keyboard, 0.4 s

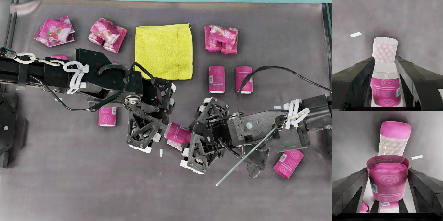R 53 733 149, -34 93 14, -36 0 -93, 41. L -9 736 170, 22 97 -10, 36 1 93, 21. Camera 806, 0 96 28, 100 0 0

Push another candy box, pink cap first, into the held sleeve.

R> a1 r1 s1 x11 L> d8 s3 x1
